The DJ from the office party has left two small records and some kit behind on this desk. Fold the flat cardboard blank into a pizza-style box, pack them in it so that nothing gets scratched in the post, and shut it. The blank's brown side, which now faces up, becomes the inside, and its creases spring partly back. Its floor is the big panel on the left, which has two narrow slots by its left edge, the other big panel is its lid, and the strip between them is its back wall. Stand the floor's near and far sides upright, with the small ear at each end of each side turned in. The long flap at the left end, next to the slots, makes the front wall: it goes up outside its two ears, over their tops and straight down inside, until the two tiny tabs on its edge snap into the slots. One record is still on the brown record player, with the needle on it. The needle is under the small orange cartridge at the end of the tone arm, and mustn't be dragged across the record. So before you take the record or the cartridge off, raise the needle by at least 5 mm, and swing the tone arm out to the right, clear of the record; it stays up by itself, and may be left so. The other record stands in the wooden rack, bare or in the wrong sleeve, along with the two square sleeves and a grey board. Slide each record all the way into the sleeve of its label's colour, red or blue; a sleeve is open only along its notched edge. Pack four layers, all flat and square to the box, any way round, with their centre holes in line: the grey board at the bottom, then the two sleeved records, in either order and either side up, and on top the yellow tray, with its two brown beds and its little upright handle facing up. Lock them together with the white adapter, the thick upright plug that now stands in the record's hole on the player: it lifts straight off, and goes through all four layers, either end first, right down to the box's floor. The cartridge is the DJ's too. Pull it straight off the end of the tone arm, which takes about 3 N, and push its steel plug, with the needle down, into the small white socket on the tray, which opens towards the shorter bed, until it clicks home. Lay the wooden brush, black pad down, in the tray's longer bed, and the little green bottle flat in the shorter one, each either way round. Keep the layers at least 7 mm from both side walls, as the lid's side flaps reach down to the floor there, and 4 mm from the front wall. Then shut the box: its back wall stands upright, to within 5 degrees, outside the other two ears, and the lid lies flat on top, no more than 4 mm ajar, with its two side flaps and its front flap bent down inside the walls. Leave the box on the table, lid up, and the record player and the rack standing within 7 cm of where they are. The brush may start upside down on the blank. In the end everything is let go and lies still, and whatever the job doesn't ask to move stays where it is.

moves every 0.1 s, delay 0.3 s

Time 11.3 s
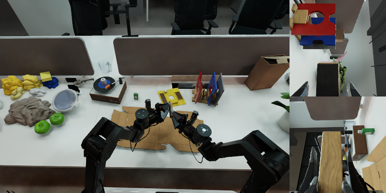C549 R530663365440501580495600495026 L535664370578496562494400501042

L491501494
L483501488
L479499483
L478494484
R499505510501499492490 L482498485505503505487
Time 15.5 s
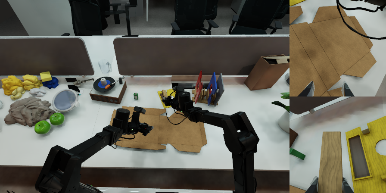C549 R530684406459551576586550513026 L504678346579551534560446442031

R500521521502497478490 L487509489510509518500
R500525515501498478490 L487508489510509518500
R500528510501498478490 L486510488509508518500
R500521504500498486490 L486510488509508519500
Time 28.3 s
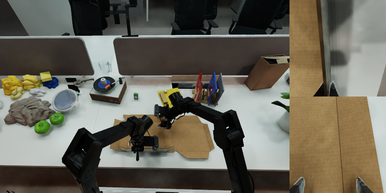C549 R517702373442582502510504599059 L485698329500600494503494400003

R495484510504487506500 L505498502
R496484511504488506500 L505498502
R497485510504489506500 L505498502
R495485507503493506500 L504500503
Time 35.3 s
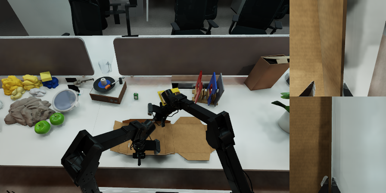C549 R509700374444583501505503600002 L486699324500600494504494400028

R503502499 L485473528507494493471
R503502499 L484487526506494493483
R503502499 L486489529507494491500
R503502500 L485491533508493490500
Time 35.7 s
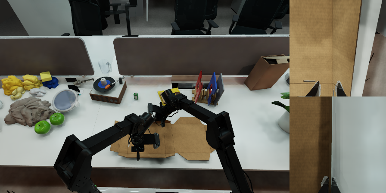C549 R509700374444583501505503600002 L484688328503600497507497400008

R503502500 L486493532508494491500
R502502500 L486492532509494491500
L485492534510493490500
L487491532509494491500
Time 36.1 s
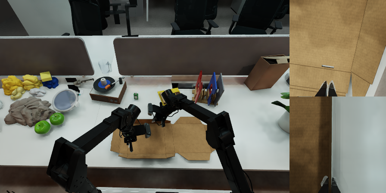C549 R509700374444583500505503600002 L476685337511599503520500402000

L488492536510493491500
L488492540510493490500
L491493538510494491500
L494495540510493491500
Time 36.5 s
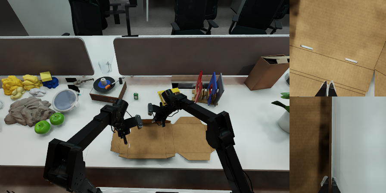C549 R509700374444583500505503600002 L469684346519597511531505405000

L498496544510492490500
L501497541510493491500
L500497543510492492500
L500498545510492491500
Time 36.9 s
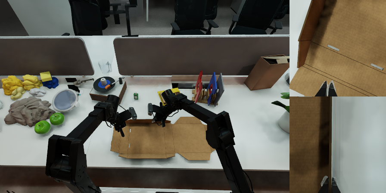C549 R509700374444583500505503600002 L464685357527594520542507410000

L499497543510493492500
L500509532508496495500
L503521523506499497500
L503526518505500498500
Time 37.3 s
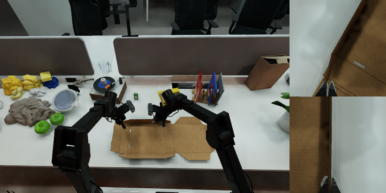C549 R509700374444583500505503600002 L463688369533590530553509415000

L502518513505501499500
L503509510506501499500
L504502498505501499500
L505499487504501499500
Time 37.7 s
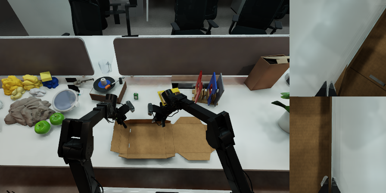C549 R509700374444583500505503600002 L463697374534588532555509417000

L509494484504501499500
L514491487505501499500
L518492488505501500500
L519493489505501500500
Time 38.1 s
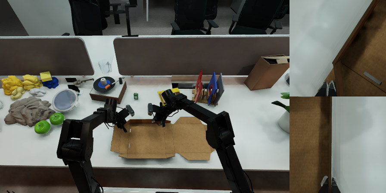C549 R509700374444583500505503600002 L463701369534588532556508418000

L514493497505500499500
L507493504505500499500
L500487507505500499500
L495482507505500500500
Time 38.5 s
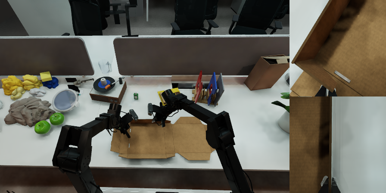C549 R509700374444583500505503600002 L469701362534588532555509417000

L495463504505500498540
L497446501505501496540
L495456489506501493540
L490478475505500492540
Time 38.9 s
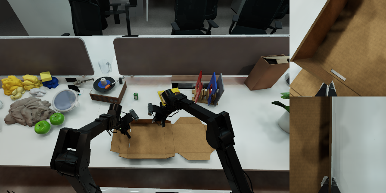C549 R509700374444583500505503600002 L469698361534588533556509418005

L487494469503500492540
L488494472505500491526
L489494473506501491510
L488495473506501491500
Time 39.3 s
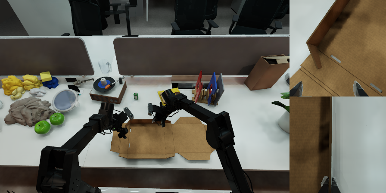C549 R509700374444583500505503600002 L465687353540584536559506419064

L488495473507501491500
L488496471506501491500
L488496471506501492500
L494495484505502495500
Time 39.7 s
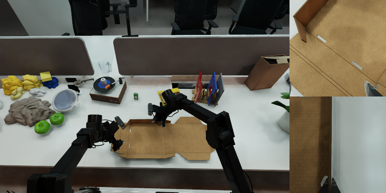C549 R509700374444583500505503600002 L459687340548579539562501421081

L495502485505502495500
L491509481506502493500
L490511477506501492500
L496517489506503495500
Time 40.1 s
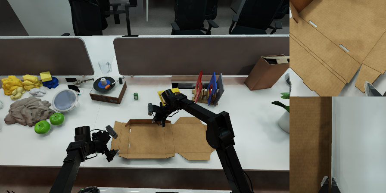C549 R509700374444583500505503600002 L455688329554573541564496423081

L500521500506504498500
L499522506506503501500
L498516509507502501500
L498510509507502501500
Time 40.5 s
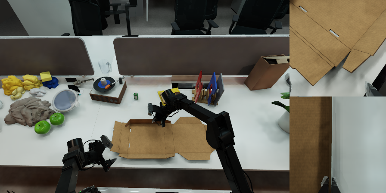C549 R509700374444583500505503600002 L453696321560568542564490424081

L503502511507502501500
L507497512506502501500
L508495511505501500500
L506496510504500501500
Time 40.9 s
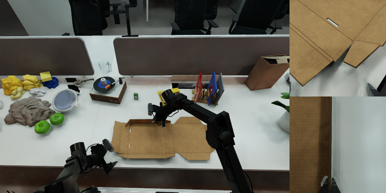C549 R509700374444583500505503600002 L453704321560568542564491423081

L505497510504500501500
L504497511504500501500
L505497510504500501500
L503497509503500502500
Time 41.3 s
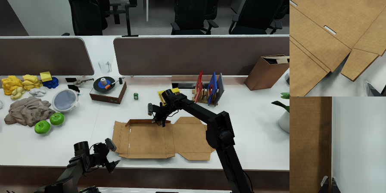C549 R509700374444583500505503600002 L456704323561567543563492422081

L501496508504500501500
L499496507504500501500
L499495507504501501500
L499496506504501501500
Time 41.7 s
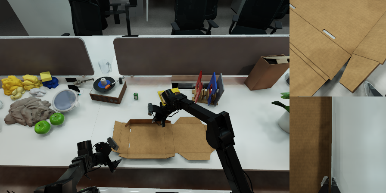C549 R509700374444583500505503600002 L458704324561567543563492423081

L499496506504501501500
L499496506504501501500
L500497504
L500498502
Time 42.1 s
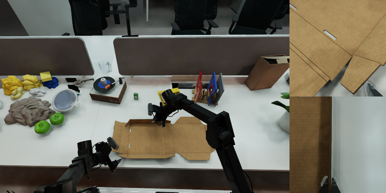C549 R509700374444583500505503600002 L458704324560567544563493423081

hold
hold
hold
hold
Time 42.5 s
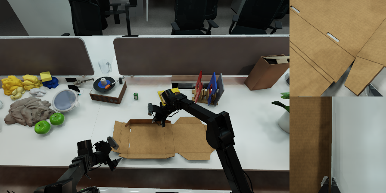C549 R509700374444583500505503600002 L457703325560566545563495423081

L502494505501501500500
L503489510502502501500
L503486512502502502500
L502487511501501502500
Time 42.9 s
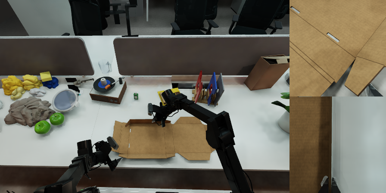C549 R509700374444583500505503600002 L457703326560566545563496422081

L504490507501497504500
L507492504502493506500
L508493503502490507500
L507494504502489507500
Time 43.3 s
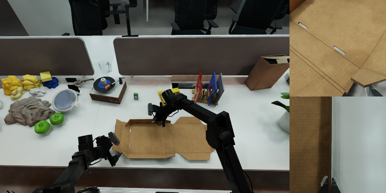C549 R509700374444583500505503600002 L459697330560566546560501420081

L502498502502496508500
L496502500503503510500
L495504497503509511500
L494504497504511513500
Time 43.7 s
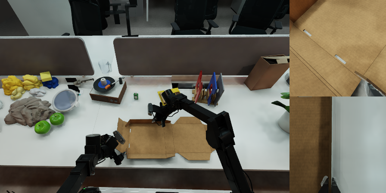C549 R509700374444583500505503600002 L463694331550569552565510424081

L494504496504511513500
L494504496503511513500
L497508491499504511500
L500512487496496510500
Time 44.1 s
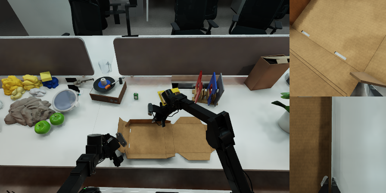C549 R509700374444583500505503600002 L461694331547572551554522419081

L500515483493490509500
L499516482492487509500
L500512486494483504500
L501508491496478499500
